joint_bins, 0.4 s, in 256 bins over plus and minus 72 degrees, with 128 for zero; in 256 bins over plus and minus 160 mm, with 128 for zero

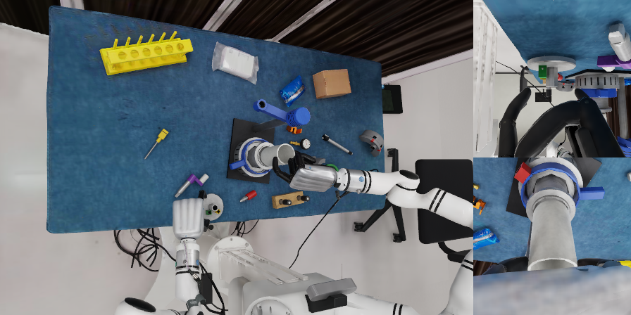R joints 74 -68 5 -87 -123 46 -27, 401 14 215, 48 14 -87, -28 96 1, 55, tips -13 90 128, -28 134 148, -26 72 85, -38 80 64, -56 81 57. L joints -21 -91 16 -110 63 87 15, 254 189 56, 8 -86 -50, 100 9 1, 60, tips 28 87 122, 48 141 139, 41 79 83, 54 82 67, 68 86 54. Camera 345 507 967, 6 -42 -91, -1 -91 42

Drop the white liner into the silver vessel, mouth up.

124 124 128 131 127 131 124 22 128 128 128 128 128 128 128 128 128 128 128 128 128 128 128 128 128 128 128 128 128 128 177 128 128 128 128 128 128 128 128 128 128 128 128 128 128 128
